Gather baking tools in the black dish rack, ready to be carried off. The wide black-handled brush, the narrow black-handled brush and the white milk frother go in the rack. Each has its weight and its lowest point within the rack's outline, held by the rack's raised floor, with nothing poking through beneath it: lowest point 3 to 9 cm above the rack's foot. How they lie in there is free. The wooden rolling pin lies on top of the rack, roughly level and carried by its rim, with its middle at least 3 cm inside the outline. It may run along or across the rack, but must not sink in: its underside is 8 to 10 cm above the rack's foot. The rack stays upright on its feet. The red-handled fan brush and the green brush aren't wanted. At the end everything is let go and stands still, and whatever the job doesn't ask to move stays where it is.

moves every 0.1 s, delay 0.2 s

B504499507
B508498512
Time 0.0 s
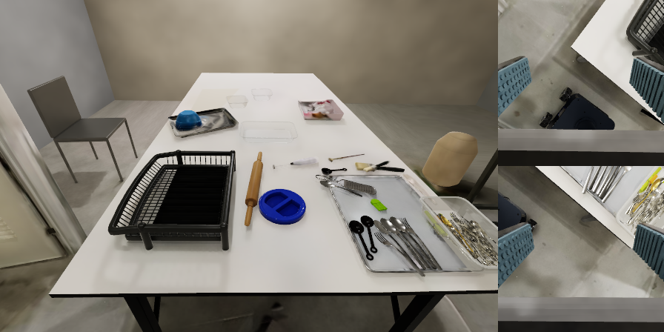C534 R627580313499596527577483562085 L378577317498594533577480561086 E500534

R499499501 B512497517
R499500501 B514496519
B515495520
B515495521
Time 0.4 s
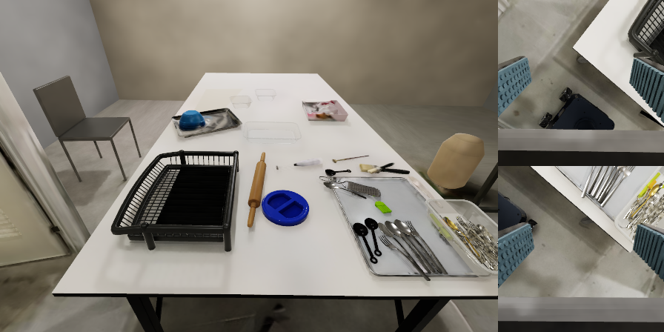C534 R626580315499596527576483562085 L377577317498594533576480562086 E500534

B515495521
B515495521
B515496521
B515496521
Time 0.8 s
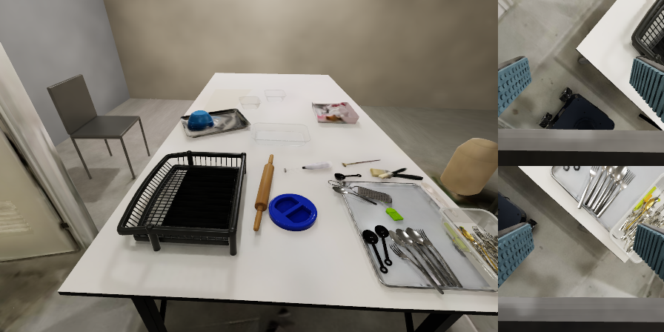C534 R624577313499596527577483562085 L376574315498594533577480561086 E500534

B515496521
B515495521
B515495521
B515495521
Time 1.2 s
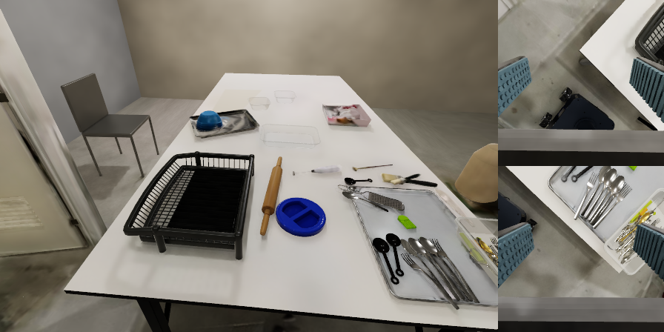C534 R623576312499596527577483562085 L374573315498594533577480561086 E500534

B515495521
B515495521
B515495521
B515495521
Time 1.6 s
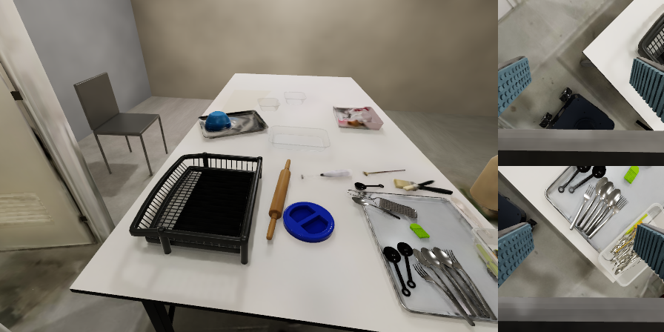C534 R622579316499596527576483563085 L374576315498594533576480562086 E500534

B515495521
B515495521
B515495521
B515495521
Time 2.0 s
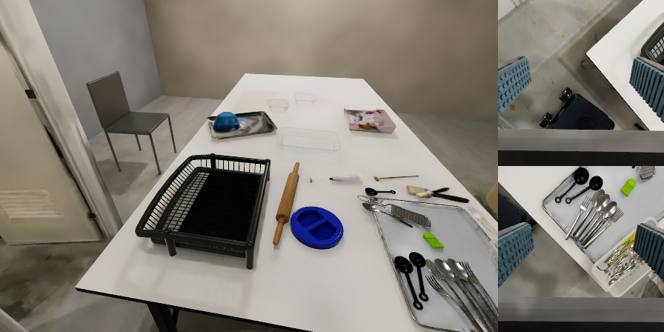C534 R626576310499596527577483562085 L377573314498594533577480561086 E500534

B515495521
B515496520
B515496521
B515496521
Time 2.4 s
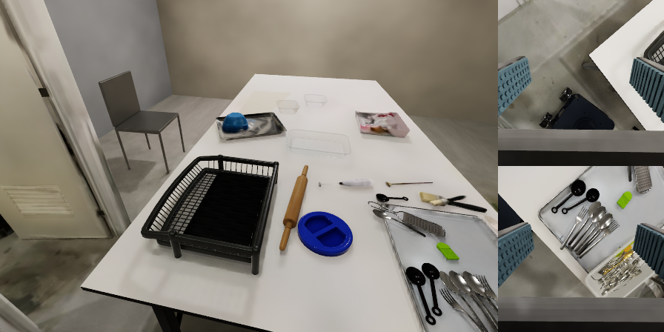C534 R627576317499596527576483563085 L379573318498594533576480562086 E500534

B515495521
B515495521
B515495521
B515495521
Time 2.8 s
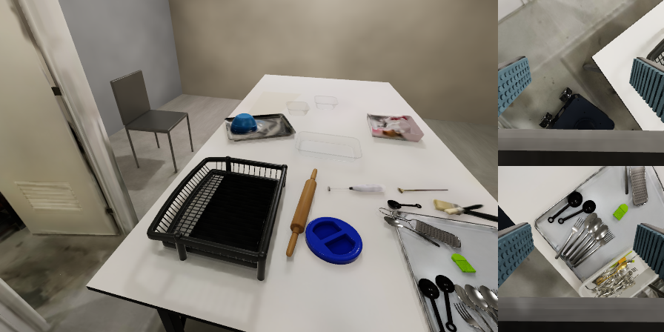C534 R626572311499596527576483563085 L378570312498594533576480562086 E500534

B515495521
B515495521
B515495521
B515495521
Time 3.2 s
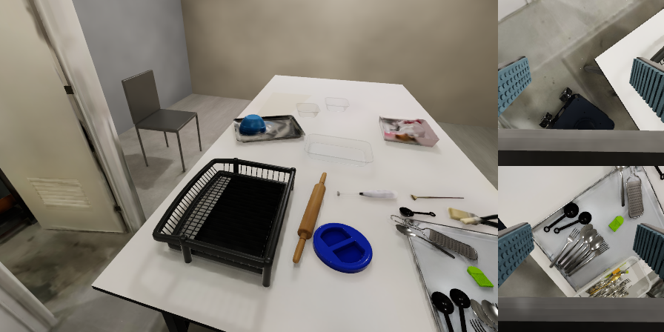C534 R625575314499596527576483563085 L376572314498594533576480562086 E500534

B515495521
B515495521
B515496520
B515496521
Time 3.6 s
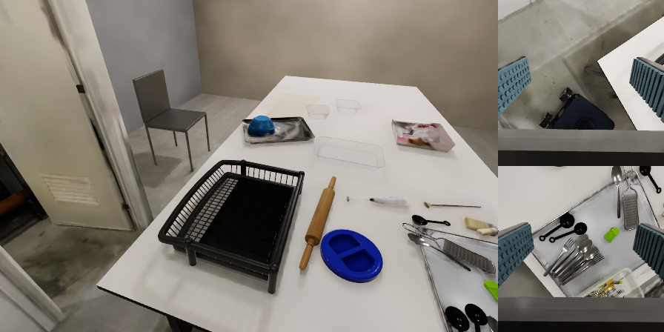C533 R625574313499596527576483563085 L376571314498594533576480562086 E500534

B515496521
B515496521
B515496521
B516496521
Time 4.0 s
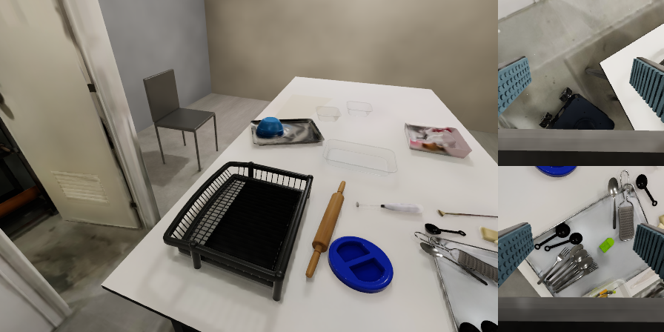C533 R624577315499596527576483563085 L375575315498594533576480562086 E500534

B516497521
B516497521
B515497521
B515496521
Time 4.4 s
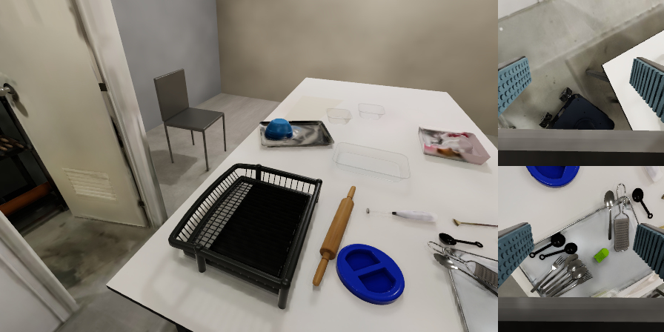C532 R623573312499596527577483561085 L374570317498594533577480560086 E500534

B515496521
B515496521
B516496521
B516497521
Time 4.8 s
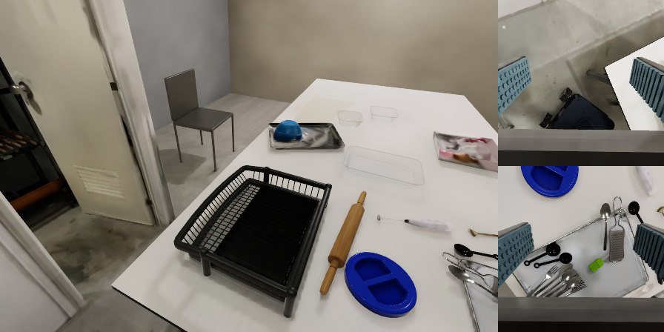C534 R625577314499596527576483563085 L376574314498594533576480562086 E500534

B516497520
B515497520
B515496521
B515496521
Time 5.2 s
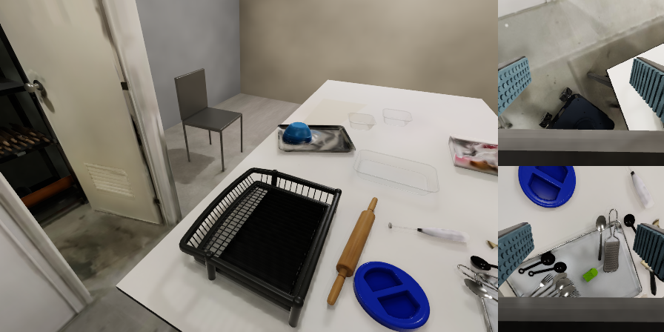C533 R627574315499596527576483562085 L378571318498594533577480561086 E500534

B515496521
B516496521
B516496521
B516496521
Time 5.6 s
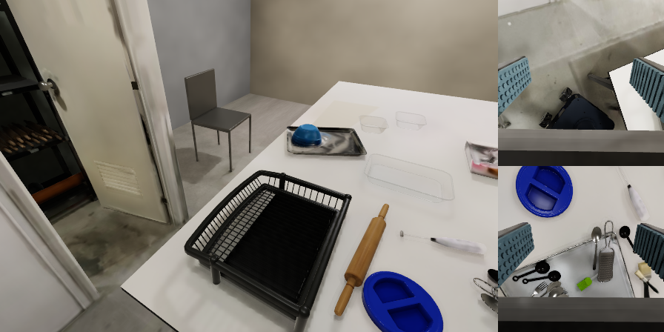C534 R625577315499596527576483563085 L376574316498594533576480562086 E500534

B515496521
B515497521
B515497521
B515497521
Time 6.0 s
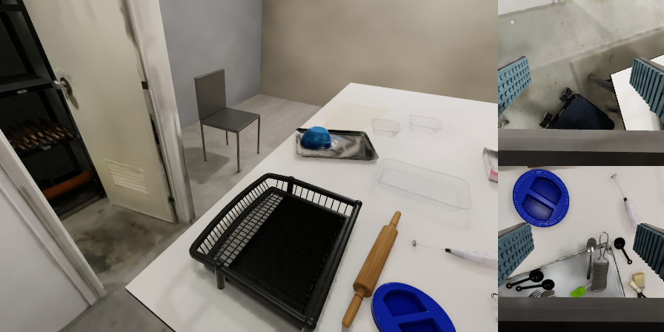C534 R625577313499596527576483562085 L376574316498594533577480561086 E500534

B516496521
B516496521
B516496521
B516496521
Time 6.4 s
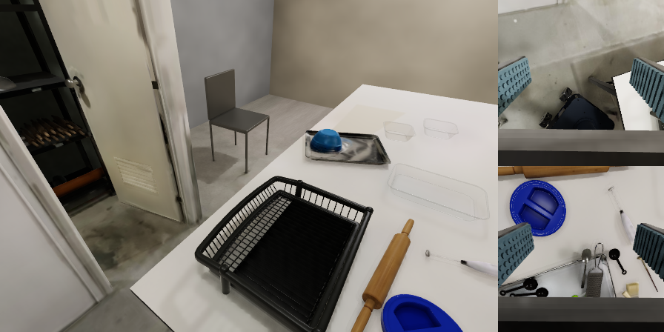C534 R621577311499596527576483562085 L373574313498594533576480561086 E500534

B515496521
B511497515
B507498509
hold
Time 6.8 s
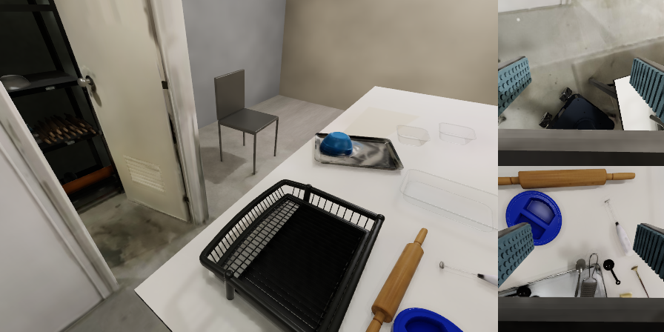C534 R621578316499596527576483562085 L372576318498594533576480561086 E500534

hold
hold
hold
hold
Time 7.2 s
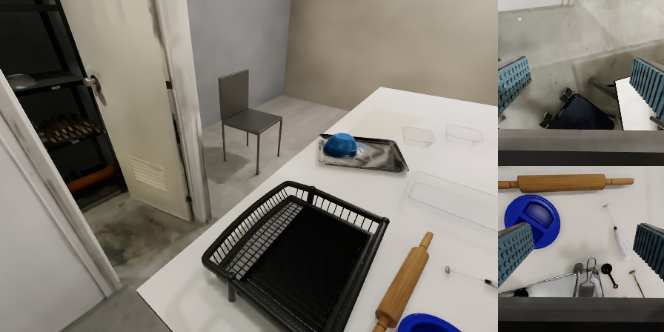C534 R624575314499596527577483562085 L375572317498594533577480561086 E494537

E305562
E305562
E352521
E422501
E481500
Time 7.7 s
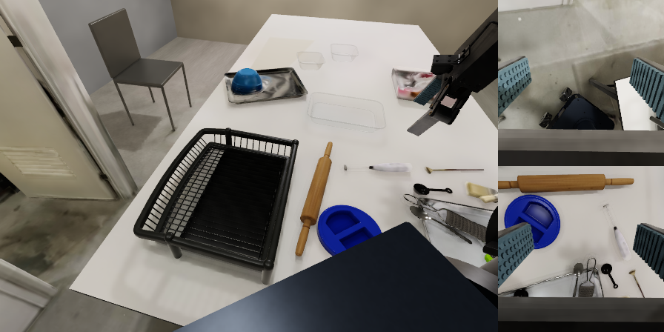C546 R586571351489596525547483587085 L356568257485594529547480586086 E473546

hold
hold
R501500504499502501500
R502500514497509504500
R505502528495518507500
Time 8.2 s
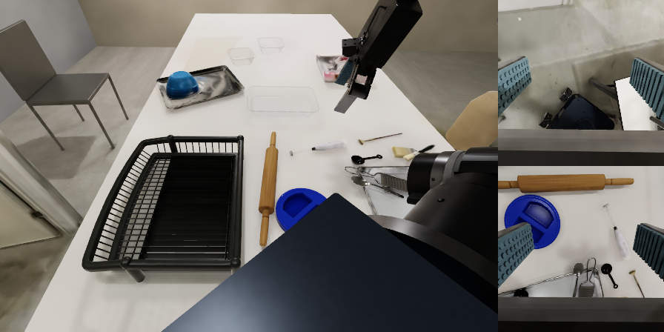C547 R551574368482596521523484596085 L353571217478594525523480595086 E461546

R511505543493526509500
R520510555491533511500
R532518563489539511500
R548528568488545510500
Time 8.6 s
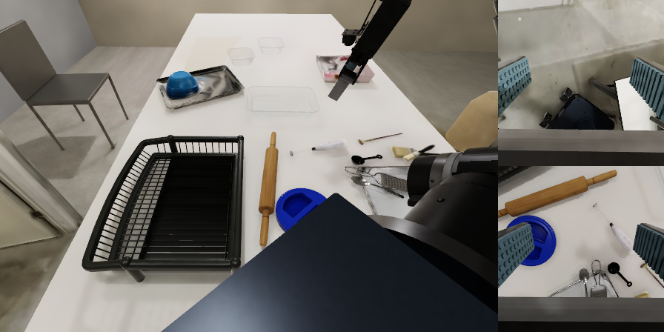C547 R556576386477595519559498581085 L353571217478594525523480595086 E461546

R564539568488549508500
R581550563488551506500
R596558552488553504500
R608563536488553501500
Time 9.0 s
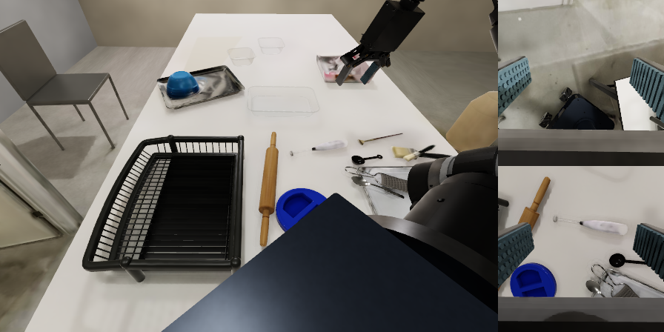C547 R583591415478596519597519518085 L353571217478594525523480595086 E461546

R615564518489550498500
R616561501490547495500
R611554486491543494500
R599544476493536493500
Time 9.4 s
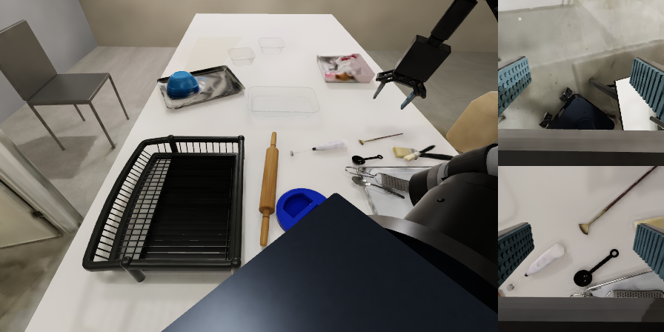C547 R631618424494599515580514441085 L353571217478594525523480595086 E461546

R582534472494529493500
R561524475496521495500
R535513484498512497500
R512505494499504499500
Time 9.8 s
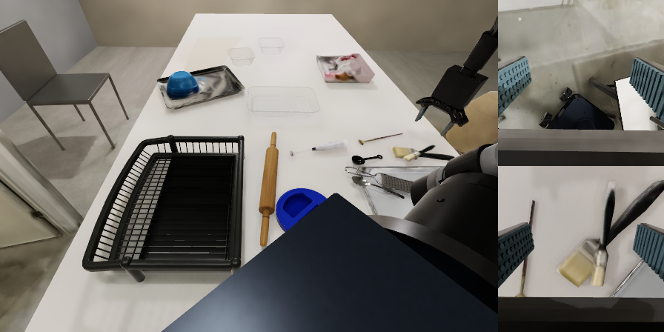C547 R667634413508600505546501411085 L353571217478594525523480595086 E461546

R502501499
hold
hold
hold
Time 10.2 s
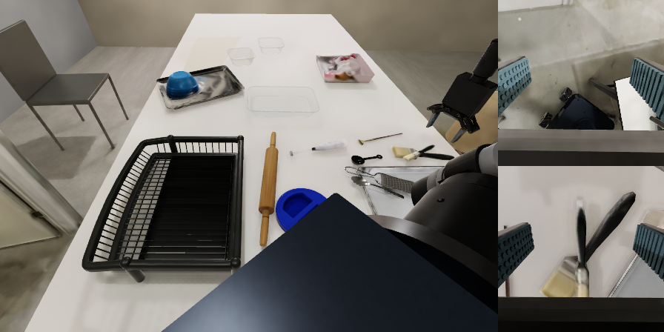C547 R671635410509600504542500409085 L353571217478594525523480595086 E461546

R502505501500500500460
R505510503500500500460
R506512503499500499460
R506513503499500499471
R506513504500499500491
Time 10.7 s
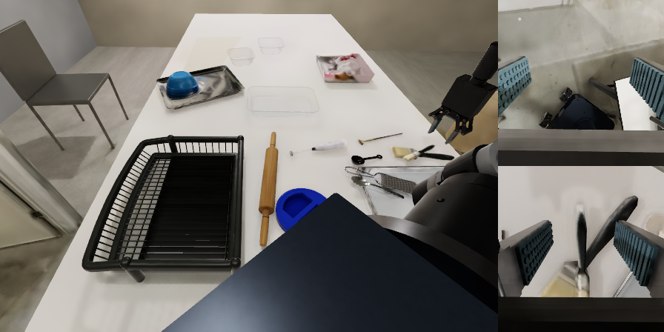C547 R673638411509600504542499409037 L353571217478594525523480595086 E461546

R506512503
R505510503
R503511501
R500513500
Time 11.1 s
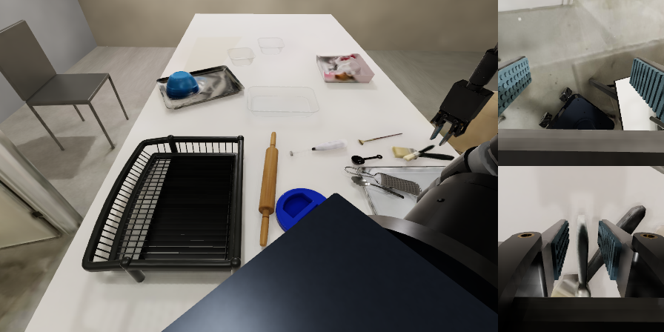C547 R675643413509600504543500410027 L353571217478594525523480595086 E461546

R501514499
R501510499
R501507499
R500506499
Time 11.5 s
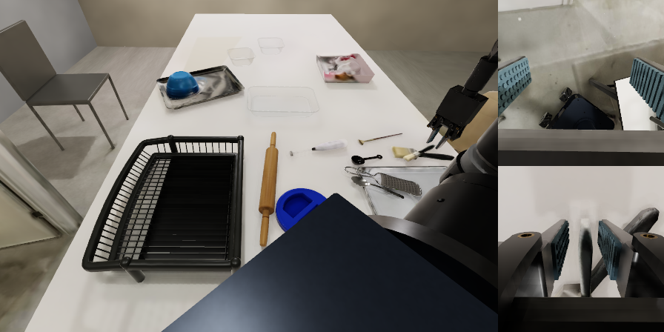C547 R675648414509599504543499410027 L353571217478594525523480595086 E461546

R500503499500500500472
R501501500500500500472
R501500500500500499483
R500500500500500500487
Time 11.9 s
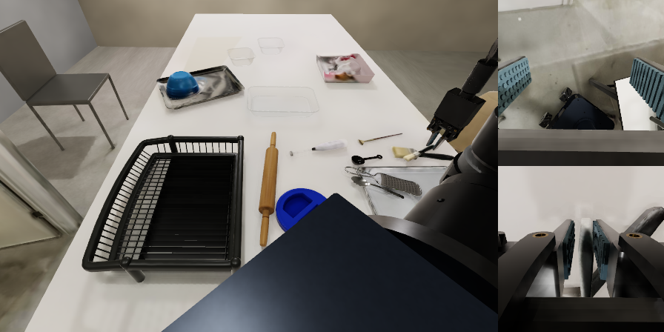C547 R675649414509599504543500410013 L353571217478594525523480595086 E461546

R500500500500500500487
R500500500500500500487
R500493500
R500485500
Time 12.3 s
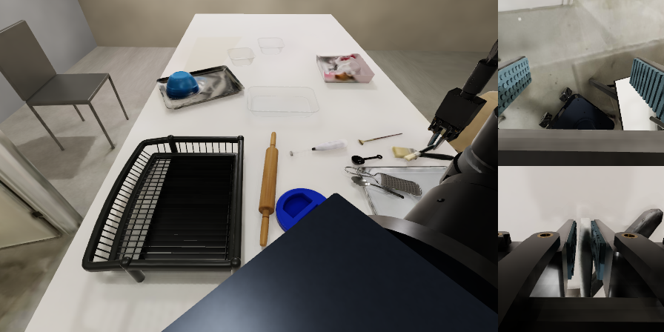C547 R675649414510599504543500410013 L353571217478594525523480595086 E461546

R499470501
R499457501
R492461502
R487468501
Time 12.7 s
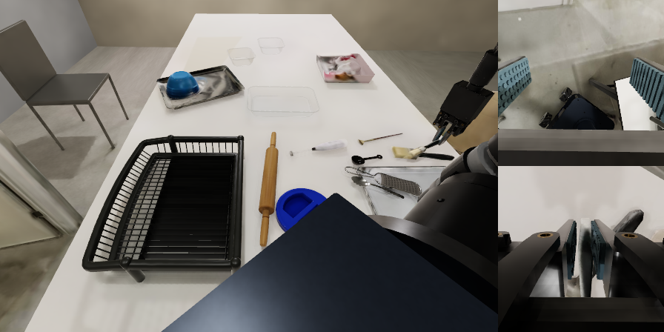C547 R676638413510599503543499410013 L353571217478594525523480595086 E461546

R487471499
R487472498
R482472496
R475471495
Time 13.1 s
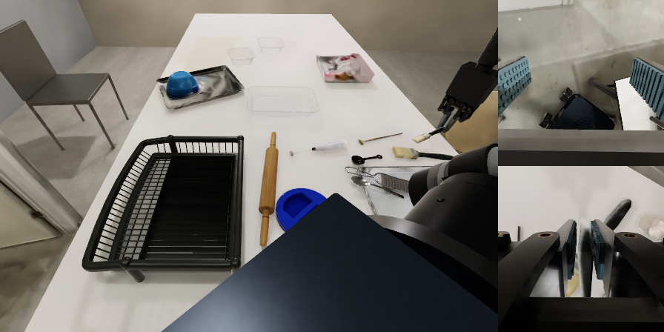C547 R670625412509599504543499410013 L353571217478594525523480595086 E461546

R474472495
R474472495
R474472494
R474472494
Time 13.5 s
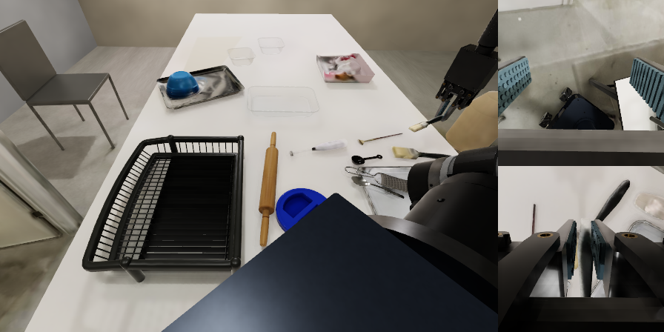C547 R659613410509599504543499410013 L353571217478594525523480595086 E461546

R485484497
R497496500
hold
hold
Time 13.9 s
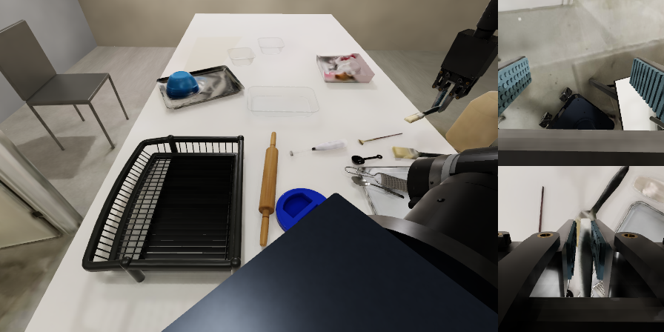C547 R652605409509599504544499410013 L353571217478594525523480595086 E461546

hold
R497497503500499499490
R488489513502498498490
R475478525504495496490
R459470535506492495490
R442465542507489494490
R423464545508486493490
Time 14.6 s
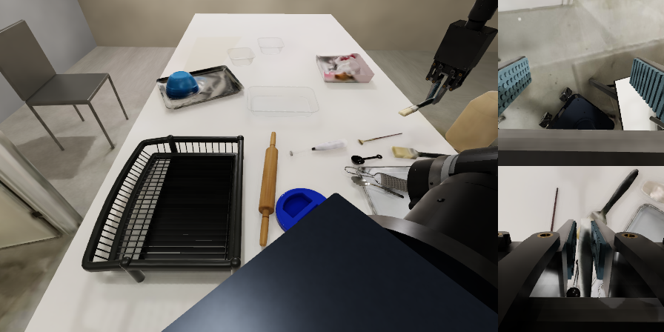C547 R642597418514599510549502413013 L353571217478594525523480595086 E461546

R403466543508484493490
R385474536506481494490
R368486524505479495490
R355499509503478497490
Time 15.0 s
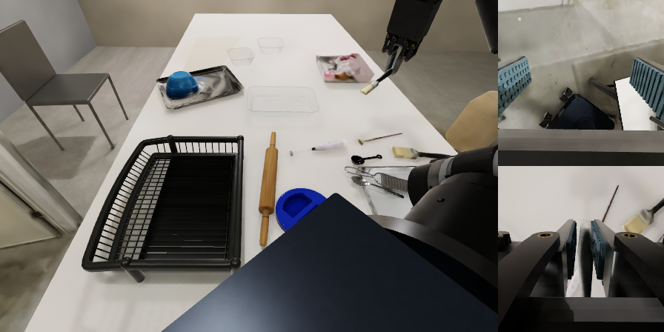C547 R603583437519595525568505427013 L353571217478594525523480595086 E461546

R349513490501477498490
R348526469498477498490
R353538449495477499490
R364547431494478500490
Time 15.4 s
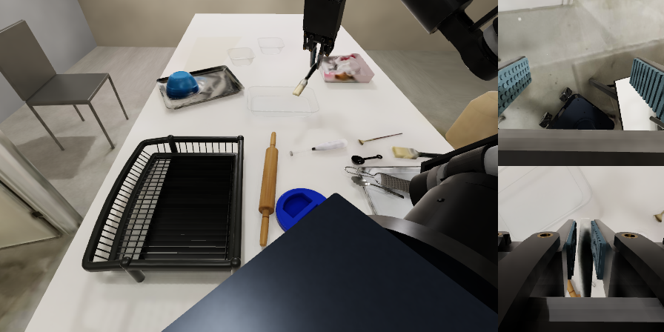C547 R539587435513594532588504453013 L353571217478594525523480595086 E461546

R381551418492480500490
R399551409490481500490
R418547407490484500490
R437541412491487499490
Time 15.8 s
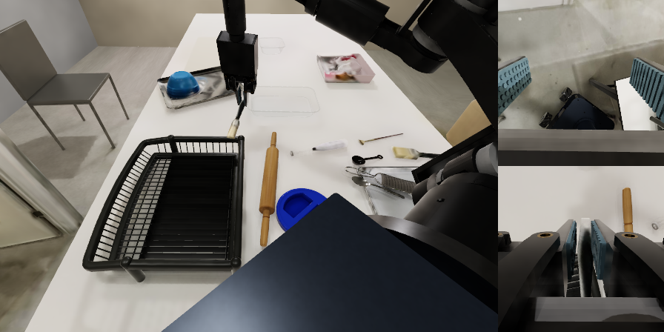C547 R486607403503597523598502481013 L353571217478594525523480595086 E461546

R455533425492489499490
R470524443493492500490
R484513466496495500490
R494505487
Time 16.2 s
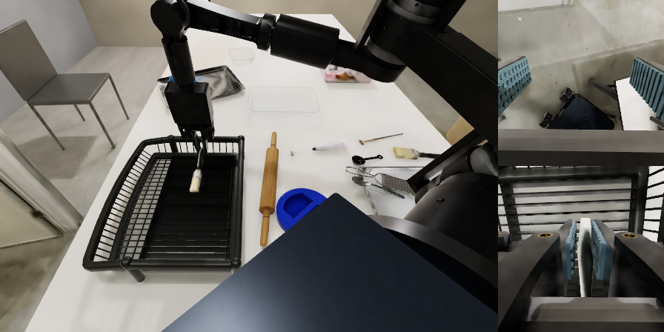C547 R464622371500599511600500497013 L353571217478594525523480595086 E461546

R499501498
hold
hold
hold
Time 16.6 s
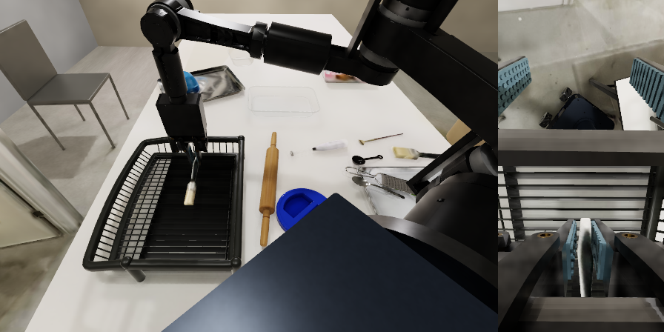C547 R463623368501599511600499499013 L353571217478594525523480595086 E461546

R500506500
R499512500
R500514500
R500514500
R500514500
R500514500
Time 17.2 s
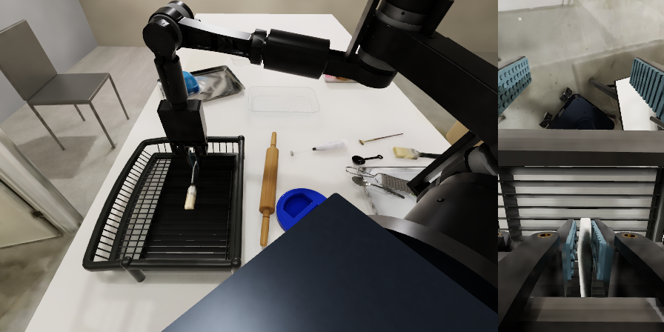C547 R462628368500599510600500499013 L353571217478594525523480595086 E461546

R500514500
R500514500
R500514500
R500510500
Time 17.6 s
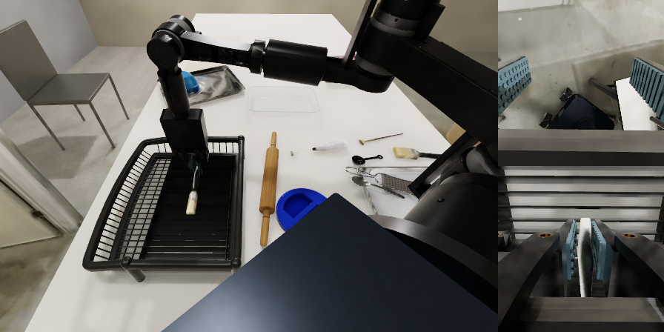C547 R462634368500599510600500499013 L353571217478594525523480595086 E461546

R501507500
R501506500
R500504500500501500518
R500501500500501500518
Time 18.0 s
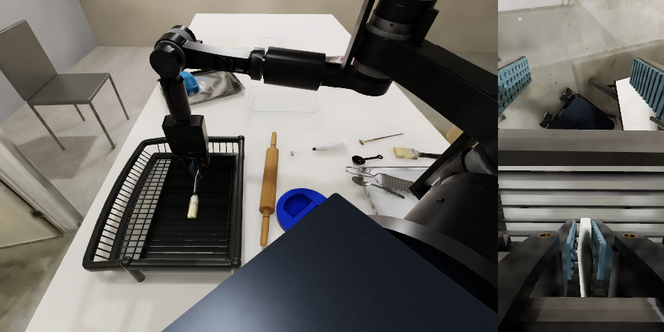C547 R462638368500599510600500499013 L353571217478594525523480595086 E461546

R500500500500500500516
R500500500500500500506
hold
hold
